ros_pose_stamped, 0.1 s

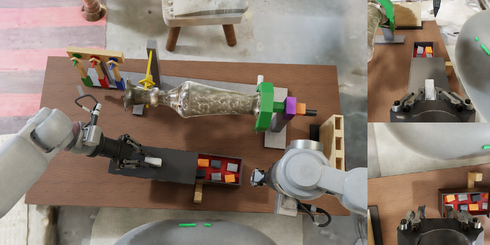R 300 -155 303, 9 8 -99, 10 99 8, 36. L 353 125 257, -7 -75 -65, -100 9 1, 18. Camera 135 35 1289, 31 1 -95, 4 -100 0
right_pose: {position: {x: 0.2997, y: -0.1553, z: 0.3032}, orientation: {x: 0.051, y: 0.997, z: 0.040, w: 0.045}}
right_gripper: {position: 0.0355}
left_pose: {position: {x: 0.3535, y: 0.1250, z: 0.2567}, orientation: {x: 0.613, y: -0.671, z: 0.279, w: 0.310}}
left_gripper: {position: 0.0180}

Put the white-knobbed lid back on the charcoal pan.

right_pose: {position: {x: 0.2996, y: -0.1554, z: 0.3033}, orientation: {x: 0.051, y: 0.997, z: 0.040, w: 0.045}}
right_gripper: {position: 0.0362}
left_pose: {position: {x: 0.3559, y: 0.0596, z: 0.2586}, orientation: {x: 0.609, y: -0.670, z: 0.286, w: 0.313}}
left_gripper: {position: 0.0000}
